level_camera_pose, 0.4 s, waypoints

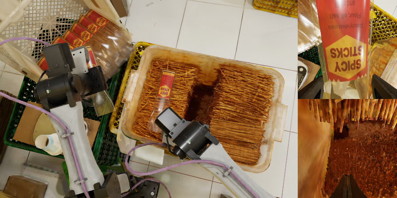R 53 830 78, 14 98 13, 21 -16 97, 0. L -244 734 247, 5 92 39, 96 -15 23, 54. Camera 1038, -11 96 25, 99 11 0
R513707270514598513521484597000 L439684312505592539596485523054

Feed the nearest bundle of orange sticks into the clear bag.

R514708269518598513520483597000 L439684311505593537596485525043
